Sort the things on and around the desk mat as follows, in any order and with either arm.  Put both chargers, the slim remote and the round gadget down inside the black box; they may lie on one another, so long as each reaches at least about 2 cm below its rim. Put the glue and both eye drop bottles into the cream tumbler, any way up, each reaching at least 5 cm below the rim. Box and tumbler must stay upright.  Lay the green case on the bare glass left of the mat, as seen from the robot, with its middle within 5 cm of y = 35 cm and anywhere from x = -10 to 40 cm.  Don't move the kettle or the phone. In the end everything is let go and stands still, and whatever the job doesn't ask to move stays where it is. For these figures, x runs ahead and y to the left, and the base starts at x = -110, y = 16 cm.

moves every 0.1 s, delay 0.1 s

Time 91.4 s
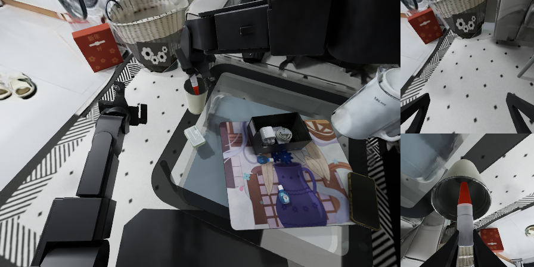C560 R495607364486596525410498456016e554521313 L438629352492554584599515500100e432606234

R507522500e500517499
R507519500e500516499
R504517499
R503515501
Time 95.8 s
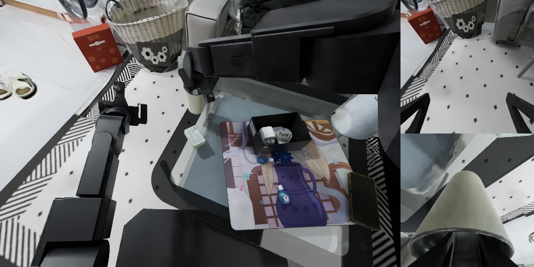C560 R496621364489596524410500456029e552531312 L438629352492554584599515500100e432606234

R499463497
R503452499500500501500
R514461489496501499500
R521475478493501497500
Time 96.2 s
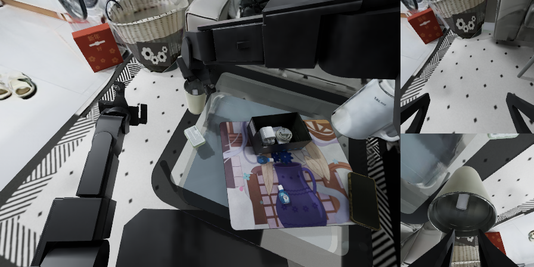C560 R498607363490597523410501457029e556524313 L438629352492554584599515500100e432606234

R519487475493500497500
R520497474492500497506
R523502472491501497506
R529505470491502496500
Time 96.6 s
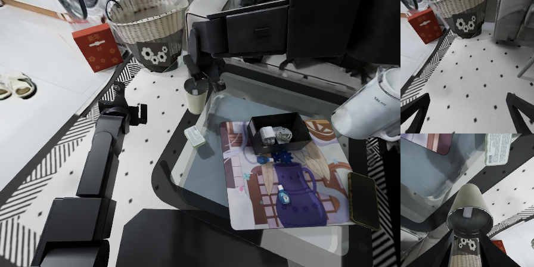C560 R504605353493599512409499459034e563519313 L438629352492554584599515500100e432606234

R522503480495501497500
R521504479494500496500
R524506474492501495500
R532509470491502494500
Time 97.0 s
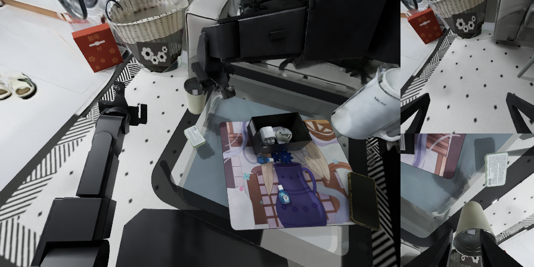C560 R510606345497600503408498462034e569519312 L438629352492554584599515500100e432606234

R526507480494501496500
R523506479493501496507
R526507473491502496507
R532509468490502495500
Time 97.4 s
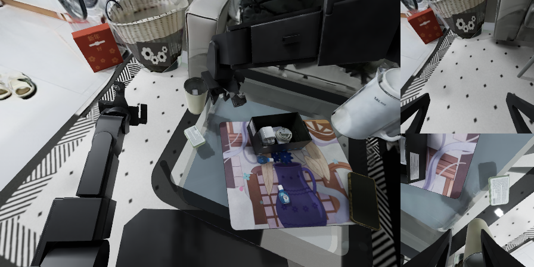C560 R518609337500600494407498464040e574519311 L438629352492554584599515500100e432606234

R526508478493501496500
R524508477493501496500
R525508471491502496500
R533510465489502495500
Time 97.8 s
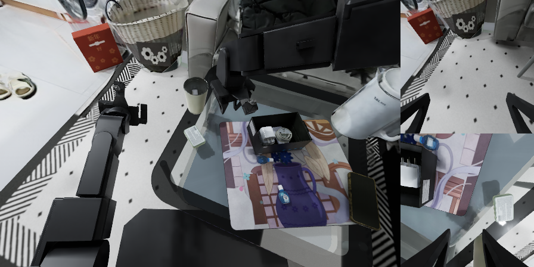C560 R525610329504599485406499467040e579519310 L438629352492554584599515500100e432606234

R526509476493501496500e518508495
R524510474492501496500e518510494
R524511469490502497500
R527508466490503497500
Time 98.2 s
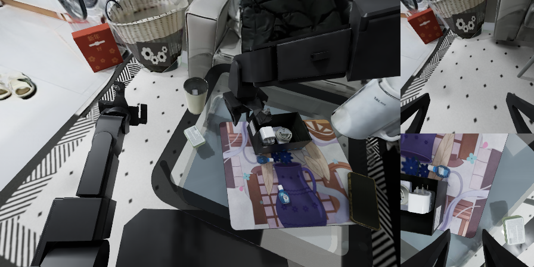C560 R535614320508596474405500470040e585521308 L438629352492554584599515500100e432606234

R520505477493502498500
R520507474492501498500
R526510468490501497500
R534512461488502496500
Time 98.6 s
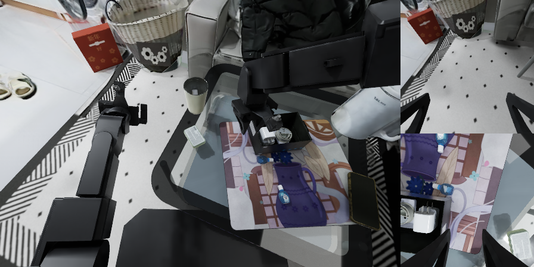C560 R541614313509594467404499473040e591523305 L438629352492554584599515500100e432606234

R525510472491502496500e518511491
R522508473491502497500e517512491
R522509470491502498500
R527506467489503498500
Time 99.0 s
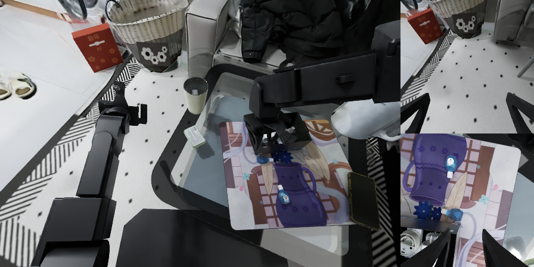C560 R550618303511589456403500476040e596526303 L438629352492554584599515500100e432606234

R520504476492502498500
R521508473492501497500
R524511467490501497500
R531513461487503497500
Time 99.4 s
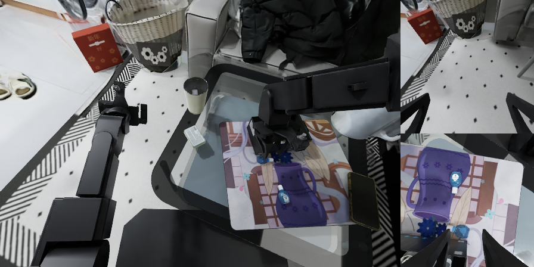C560 R556620296511585449402500478040e601528300 L438629352492554584599515500100e432606234

R528519466489503497500
R521522475492502497500
R515522481494501498500e506521492
R516520487496502497500e507519492
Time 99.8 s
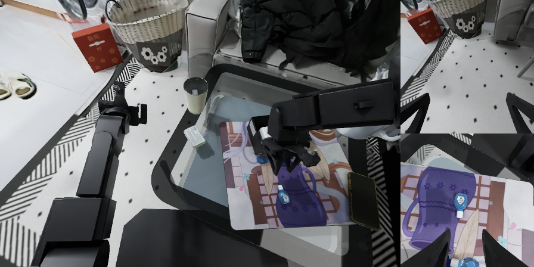C560 R562627286513579439402499479040e605533297 L438629352492554584599515500100e432606234

R512514490497503498500
R507509499
R504509503
R504510501
